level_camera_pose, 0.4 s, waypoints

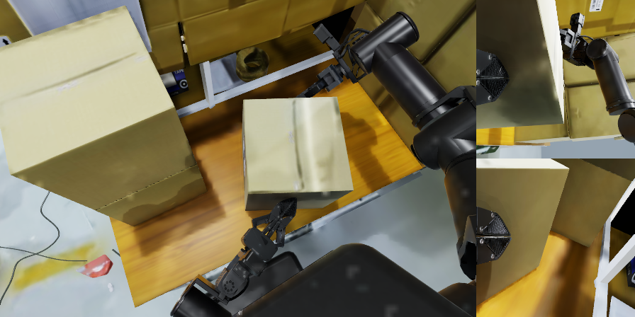R 150 706 443, -73 60 -33, 31 72 62, 0. L 138 712 162, 65 0 76, 75 14 -64, 0. Camera 896, 0 93 37, 100 0 0
R537677361427560467531572562000 L534678291565500576575514436000

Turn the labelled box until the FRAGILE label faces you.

R536678359427558465529574561000 L533676293564499577576515437000
